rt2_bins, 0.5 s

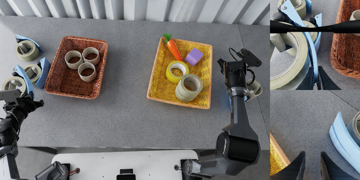R 383 -468 157, 40 -44 -80, -79 -61 -6, 20. L 314 402 116, 84 8 -54, 11 -99 1, 5. Camera -2 -1 868, 40 -5 -92, -4 -100 4

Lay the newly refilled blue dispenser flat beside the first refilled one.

0 124 104 129 127 129 98 206 126 161 102 125 145 143 255
